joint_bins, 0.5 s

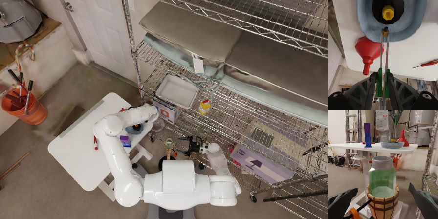R joints -84 -64 68 -62 21 -27 69, 358 -47 -61, 19 98 -12, 98 -19 0, 87. L joints -23 -65 52 -91 0 42 -68, 503 306 124, 27 63 -73, -92 38 -1, 19. Camera -100 42 1297, 49 1 -87, 1 -100 -1

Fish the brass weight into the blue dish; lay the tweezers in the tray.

128 128 128 128 128 128 128 255 128 128 128 128 128 128 128 51
